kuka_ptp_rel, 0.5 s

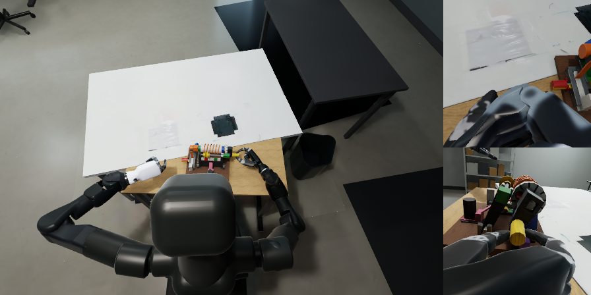R joints -23 -28 22 18 22 -6 13, 492 -152 68, 10 100 -1, 99 -9 11, 17, tips -22 109 163, -23 147 180, -27 98 112, -46 102 113, -63 103 107. L joints -41 75 -60 -14 96 3 32, 430 237 156, 71 -11 -70, -12 -99 3, 49, tips 47 102 159, 50 173 163, 42 111 103, 62 113 95, 77 117 89. Camera -27 -37 1125, 47 -3 -88, -4 -100 2

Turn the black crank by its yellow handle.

R: PTP_REL {A1 2.46, A2 -2.36, A3 -1.51, A4 -11.22, A5 0.93, A6 7.85, A7 -2.42}
R: GRIP(0.0)
L: GRIP(52.1)
